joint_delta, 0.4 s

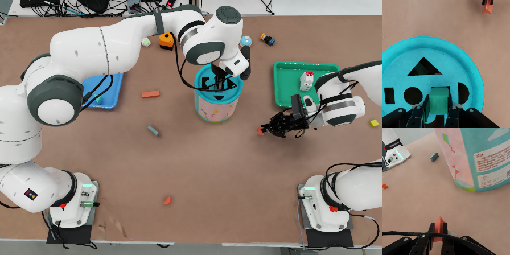R joints 20 1 -11 -166 89 122 -141, 263 -296 79, -4 84 -54, 92 -18 -34, 17. L joints -34 40 -35 -76 23 110 24, 395 -86 221, 0 -2 -100, -100 5 0, 29. Camera -98 3 1024, 36 2 -93, 1 -100 -2

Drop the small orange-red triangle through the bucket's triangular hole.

R501500500500500500500483 L502500500494500505501471
